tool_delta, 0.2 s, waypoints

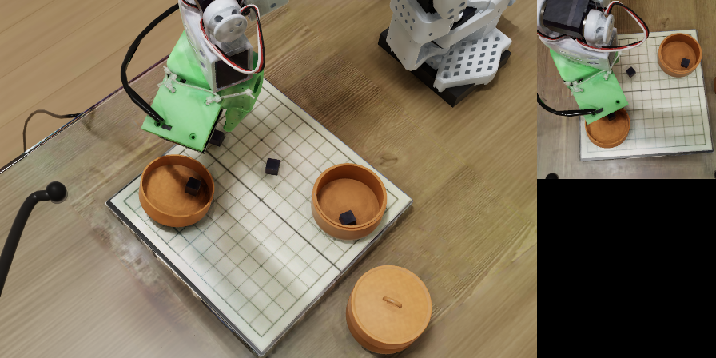R -48 508 318, -2 100 -1, 92 2 -39, 25. Camera 567, 0 89 45, 100 0 0

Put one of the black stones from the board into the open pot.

R503493502499501502499
